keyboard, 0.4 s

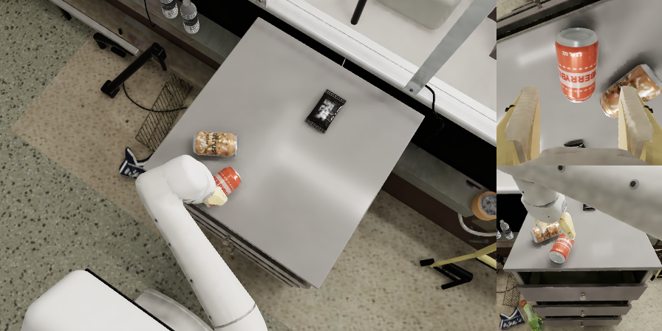R -98 1079 236, 17 97 17, -60 -4 80, 85. Camera 1202, 0 97 26, 100 0 0

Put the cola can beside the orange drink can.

esc
